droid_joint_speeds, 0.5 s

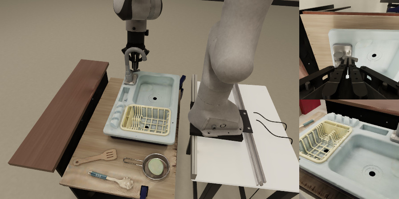R joints 2 -3 -37 -151 20 134 -6, 335 -172 149, -1 34 -94, -100 -1 0, 2. Camera 156 559 688, 10 -69 -71, -99 -16 1

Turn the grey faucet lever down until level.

[0.00, 0.03, -0.01, -0.04, 0.05, 0.05, -0.06, 1.00]
